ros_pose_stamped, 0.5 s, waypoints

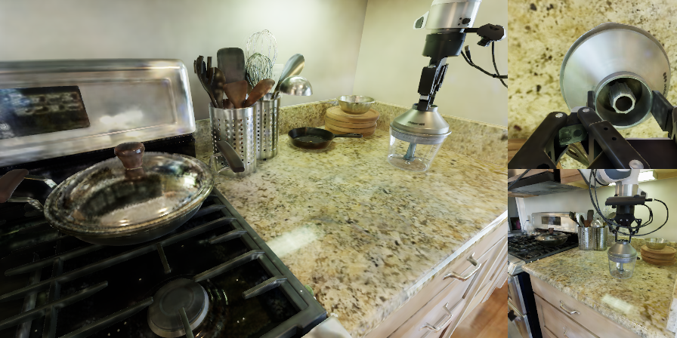R 563 -187 172, -1 0 -100, -30 95 0, 57. Camera 205 504 323, 79 -42 -46, -47 -88 -1
pose: {position: {x: 0.5627, y: -0.1868, z: 0.1723}, orientation: {x: 0.151, y: -0.989, z: -0.001, w: 0.006}}
gripper: {position: 0.0566}

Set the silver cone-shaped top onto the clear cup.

pose: {position: {x: 0.5691, y: -0.1890, z: 0.1669}, orientation: {x: 0.151, y: -0.988, z: 0.002, w: 0.002}}
gripper: {position: 0.0163}
